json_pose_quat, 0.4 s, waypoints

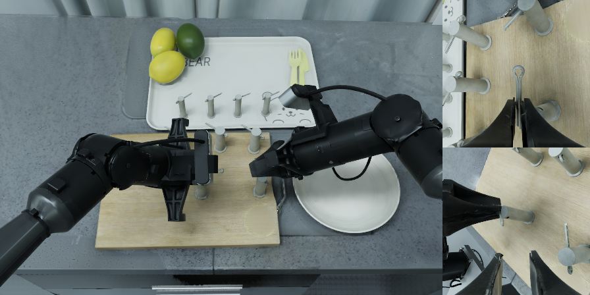R 305 -41 143, 6 75 -66, 47 -60 -65, 20. L 313 56 107, 37 -46 -81, -91 -2 -41, 3. Camera 5 11 705, 51 2 -86, 3 -100 -1
{"right": {"position": [0.305, -0.041, 0.143], "rotation": [0.395, -0.886, -0.209, -0.125], "gripper": 0.020}, "left": {"position": [0.313, 0.056, 0.107], "rotation": [0.022, 0.642, -0.701, 0.309], "gripper": 0.003}}

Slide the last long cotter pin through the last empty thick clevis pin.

{"right": {"position": [0.293, -0.030, 0.146], "rotation": [0.412, -0.879, -0.212, -0.110], "gripper": 0.019}, "left": {"position": [0.313, 0.033, 0.127], "rotation": [-0.039, 0.499, -0.778, 0.380], "gripper": 0.000}}
